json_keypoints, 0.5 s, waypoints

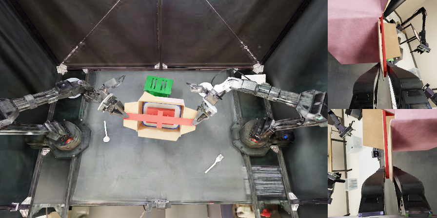R -4 -135 233, -54 65 -53, 65 -8 -76, 8. L 31 146 236, -44 -84 -32, -64 4 76, 8. Camera -308 4 1033, 42 -2 -91, -2 -100 1
{"right": {"points": [60.8, -213.4, 297.0, -12.7, -133.9, 243.3, 5.2, -136.2, 222.5]}, "left": {"points": [83.8, 246.3, 274.7, 21.9, 146.5, 246.7, 40.1, 145.2, 225.1]}}

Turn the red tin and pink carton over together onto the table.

{"right": {"points": [55.2, -215.8, 192.4, -40.9, -143.3, 188.7, -38.2, -143.5, 168.9]}, "left": {"points": [16.8, 241.2, 187.8, -39.0, 134.5, 188.6, -36.3, 134.8, 168.8]}}
